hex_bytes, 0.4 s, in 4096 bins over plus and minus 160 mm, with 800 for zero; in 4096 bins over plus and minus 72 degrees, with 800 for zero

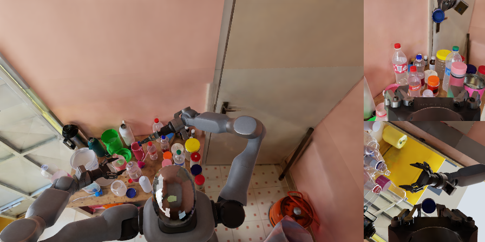R -237 978 522, -89 14 -44, 13 -84 -52, 29. L -355 1087 453, 67 48 57, 64 0 -76, 83. Camera 1407, -2 83 56, 100 2 0

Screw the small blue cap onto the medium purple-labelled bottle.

8287FB72692A8826C6E205378328858B97037832F9
